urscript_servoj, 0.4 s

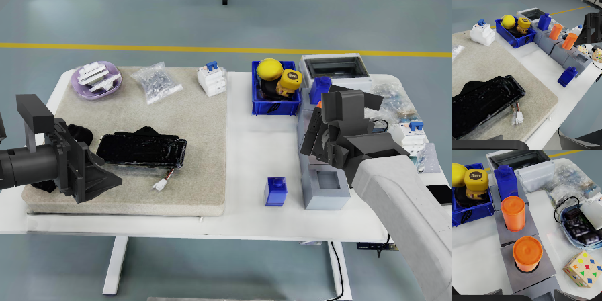R joints 10 102 89 -32 22 20, 464 -219 147, 70 -26 -67, -33 -94 2, 68. L joints 18 86 83 -53 55 36, 349 234 218, 56 -68 -48, -66 -71 24, 74. Camera 89 -2 687, 57 2 -82, 5 -100 0
servoj([0.1710, 1.7850, 1.5459, -0.5667, 0.3807, 0.3432]) # right
rq_move(22) # right
servoj([0.3206, 1.5090, 1.4434, -0.9269, 0.9677, 0.6199]) # left
rq_move(1) # left

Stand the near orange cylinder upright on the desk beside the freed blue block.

servoj([0.1497, 1.8162, 1.5773, -0.5426, 0.3555, 0.3254]) # right
rq_move(24) # right
rq_move(0) # left
